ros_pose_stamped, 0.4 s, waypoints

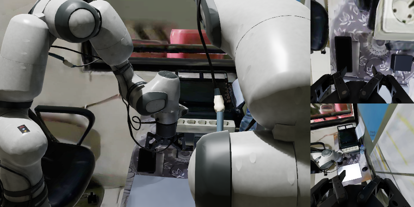R 294 -245 556, 46 -2 -89, -1 -100 1, 89. L 442 24 51, 4 3 -100, 30 -95 -1, 89. Camera -582 -302 828, 84 30 -45, 34 -94 0
right_pose: {position: {x: 0.2943, y: -0.2455, z: 0.5562}, orientation: {x: 0.971, y: -0.001, z: 0.237, w: 0.008}}
right_gripper: {position: 0.0885}
left_pose: {position: {x: 0.4419, y: 0.0240, z: 0.0508}, orientation: {x: -0.988, y: -0.153, z: -0.024, w: 0.011}}
left_gripper: {position: 0.0892}

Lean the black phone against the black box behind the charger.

right_pose: {position: {x: 0.2943, y: -0.2455, z: 0.5560}, orientation: {x: 0.972, y: -0.001, z: 0.237, w: 0.008}}
left_pose: {position: {x: 0.4079, y: 0.0876, z: 0.0563}, orientation: {x: -0.988, y: -0.157, z: -0.003, w: 0.001}}
left_gripper: {position: 0.0883}
